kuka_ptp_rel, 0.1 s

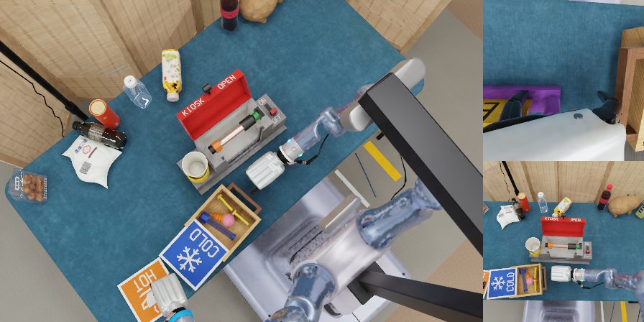R joints 72 -89 -7 -70 -118 48 9, 310 1 37, 0 7 -100, -4 100 7, 96, tips 0 47 131, 0 159 137, -11 89 83, -29 88 79, -49 93 78. L joints -18 -63 25 -96 78 77 24, 238 431 40, -1 -5 -100, 97 -23 0, 3, tips 7 80 130, 10 109 135, 16 85 84, 33 86 78, 51 92 73. Camera 204 194 1292, 16 -15 -98, -66 -75 1

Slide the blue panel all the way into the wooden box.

R: PTP_REL {A1 0.04, A2 -0.15, A3 0.09, A4 0.03, A5 0.05, A6 -0.07, A7 -0.05}
R: GRIP(101.5)
L: PTP_REL {A1 -0.17, A2 -0.42, A3 -0.34, A4 -1.36, A5 -0.78, A6 -0.04, A7 1.89}
L: GRIP(0.3)
